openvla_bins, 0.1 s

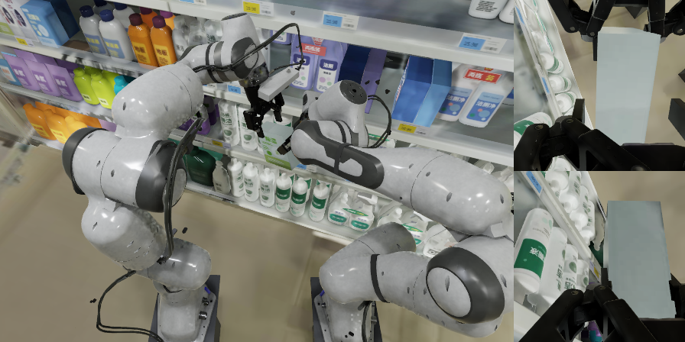R 93 -77 1049, -36 29 89, -67 58 -46, 49. L 43 -131 1045, 29 74 61, -65 62 -44, 83. Camera 1559, -3 -60 -80

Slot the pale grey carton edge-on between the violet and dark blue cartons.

140 126 117 132 131 136 28 110 125 126 133 129 137 255
